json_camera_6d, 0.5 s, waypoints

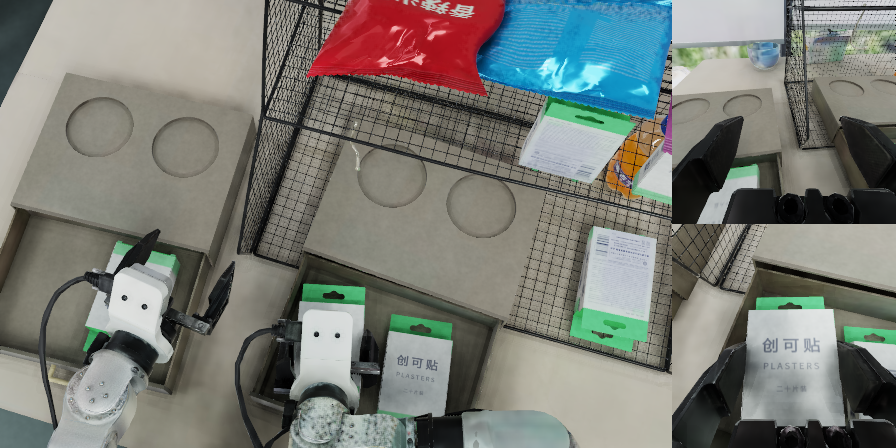R -7 123 895, 6 -47 88, 100 6 -3, 72. L -145 32 836, 39 -77 51, 92 37 -14, 81. Camera 934, 0 -35 -94
{"right": {"position": [-0.007, 0.123, 0.895], "rotation": [0.038, -0.883, -0.468, 0.998, 0.061, -0.035], "gripper": 0.072}, "left": {"position": [-0.145, 0.032, 0.836], "rotation": [0.078, -0.522, -0.850, 0.917, 0.371, -0.144], "gripper": 0.081}}

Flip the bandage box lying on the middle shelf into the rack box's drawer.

{"right": {"position": [-0.005, 0.129, 0.910], "rotation": [0.050, -0.895, -0.443, 0.996, 0.075, -0.040], "gripper": 0.066}, "left": {"position": [-0.149, 0.031, 0.837], "rotation": [0.084, -0.522, -0.849, 0.923, 0.361, -0.130], "gripper": 0.082}}
